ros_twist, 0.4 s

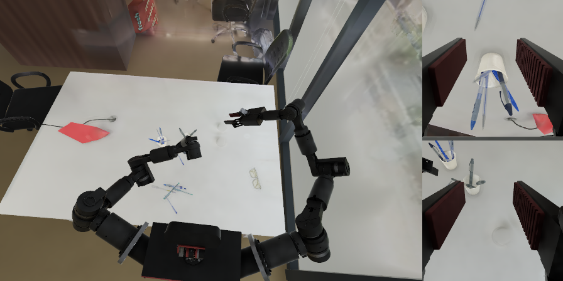R 609 -88 362, 31 68 -67, 91 -43 -1, 47. L 512 220 124, 27 38 -89, -83 56 -1, 48. Camera -91 -42 1367, 48 3 -88, 10 -99 2

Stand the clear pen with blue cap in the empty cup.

right_twist: {linear: {x: 0.000, y: 0.000, z: 0.000}, angular: {x: 0.00, y: 0.00, z: 0.00}}
right_gripper: {position: 0.049}
left_twist: {linear: {x: -0.092, y: -0.197, z: 0.008}, angular: {x: 0.41, y: -0.37, z: -0.73}}
left_gripper: {position: 0.049}
